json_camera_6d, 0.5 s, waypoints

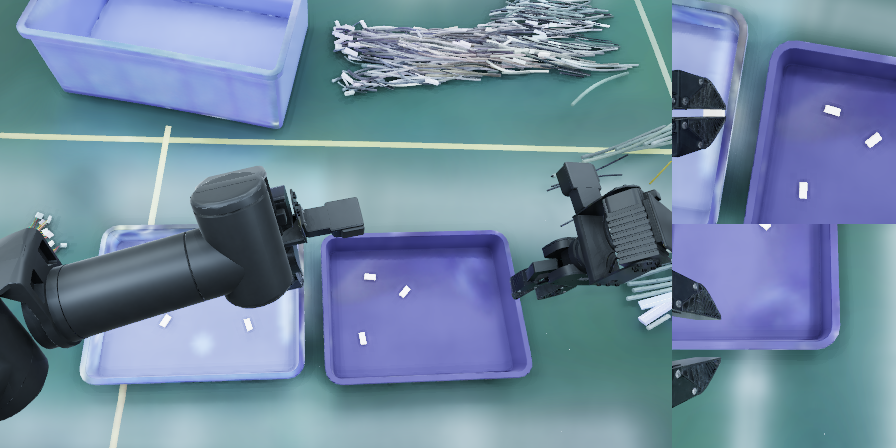R 315 106 817, -17 41 89, 98 4 17, 36. L -67 86 825, 12 41 90, 20 88 -43, 8. Camera 872, 4 -42 -91
{"right": {"position": [0.315, 0.106, 0.817], "rotation": [-0.040, -0.911, 0.411, 0.984, 0.035, 0.173], "gripper": 0.036}, "left": {"position": [-0.067, 0.086, 0.825], "rotation": [0.973, -0.228, -0.023, 0.197, 0.883, -0.426], "gripper": 0.008}}

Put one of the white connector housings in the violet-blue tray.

{"right": {"position": [0.315, 0.106, 0.817], "rotation": [-0.040, -0.911, 0.411, 0.984, 0.035, 0.174], "gripper": 0.036}, "left": {"position": [0.020, 0.106, 0.826], "rotation": [0.959, -0.264, -0.102, 0.194, 0.875, -0.444], "gripper": 0.000}}
